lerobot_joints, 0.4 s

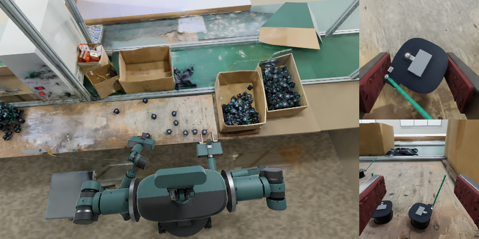R joints 110 -72 -7 103 -66 -94 -82, 353 -194 94, 100 0 -10, 0 -100 -1, 58. L joints -72 -100 144 -130 39 85 -16, 397 200 37, 64 -19 -74, -29 -96 -1, 42. Camera -18 -1 1257, 39 -2 -92, -9 -100 -1
{"right_j1.pos": 109.8, "right_j2.pos": -71.6, "right_j3.pos": -7.2, "right_j4.pos": 102.9, "right_j5.pos": -66.4, "right_j6.pos": -94.1, "right_j7.pos": -81.7, "right_grip.pos": 68, "left_j1.pos": -72.2, "left_j2.pos": -100.4, "left_j3.pos": 143.6, "left_j4.pos": -130.0, "left_j5.pos": 38.7, "left_j6.pos": 84.6, "left_j7.pos": -16.2, "left_grip.pos": 49}

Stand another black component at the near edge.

{"right_j1.pos": 109.9, "right_j2.pos": -71.8, "right_j3.pos": -7.0, "right_j4.pos": 102.6, "right_j5.pos": -66.1, "right_j6.pos": -94.1, "right_j7.pos": -81.7, "right_grip.pos": 66, "left_j1.pos": -71.2, "left_j2.pos": -99.8, "left_j3.pos": 141.8, "left_j4.pos": -128.0, "left_j5.pos": 37.6, "left_j6.pos": 81.4, "left_j7.pos": -17.4, "left_grip.pos": 19}
